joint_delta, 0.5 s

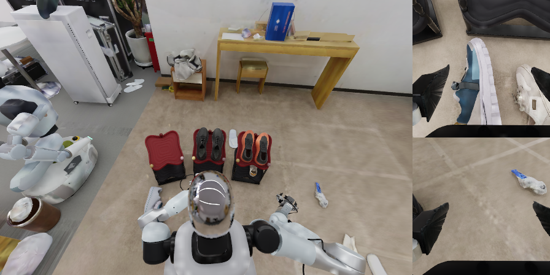R joints -119 23 37 114 77 29 53, 295 -596 329, 62 -63 -47, -71 -70 0, 93. L joints 31 -69 30 -88 -78 30 -61, 518 41 199, 55 -1 -84, -7 -100 -4, 93. Camera -128 24 1557, 64 -4 -77, -7 -100 0

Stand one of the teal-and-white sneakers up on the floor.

R500500500500500500500501 L491505537556455488511501
